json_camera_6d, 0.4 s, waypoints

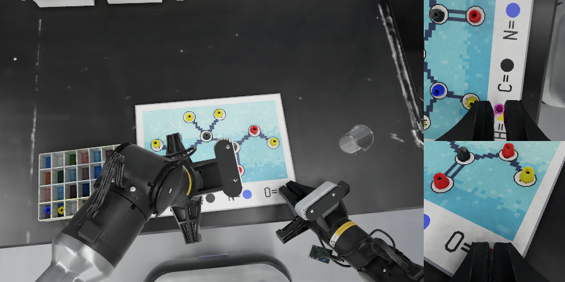R 154 99 616, -49 -46 74, 81 -56 18, 0. L -31 81 524, 18 20 96, 20 95 -24, 7. Camera 632, 4 -27 -96
{"right": {"position": [0.154, 0.099, 0.616], "rotation": [-0.334, -0.691, -0.641, 0.807, -0.561, 0.184], "gripper": 0.000}, "left": {"position": [-0.031, 0.081, 0.524], "rotation": [0.963, -0.233, -0.134, 0.196, 0.951, -0.240], "gripper": 0.007}}

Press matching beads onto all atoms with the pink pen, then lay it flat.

{"right": {"position": [0.156, 0.103, 0.620], "rotation": [-0.351, -0.706, -0.615, 0.804, -0.564, 0.188], "gripper": 0.000}, "left": {"position": [0.007, 0.084, 0.560], "rotation": [0.961, -0.247, -0.125, 0.211, 0.946, -0.246], "gripper": 0.004}}
